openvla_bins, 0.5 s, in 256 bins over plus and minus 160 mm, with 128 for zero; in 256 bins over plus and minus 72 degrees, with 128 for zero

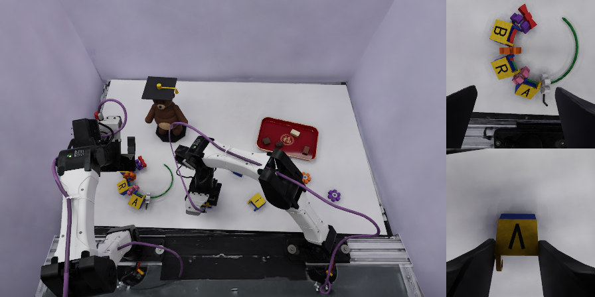R -60 173 945, -6 83 56, -99 -14 10, 43. L -326 46 848, -1 -7 100, 100 -1 1, 87. Camera 949, 0 -52 -86

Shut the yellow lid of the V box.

129 128 128 128 129 128 119 128 128 128 128 128 128 255
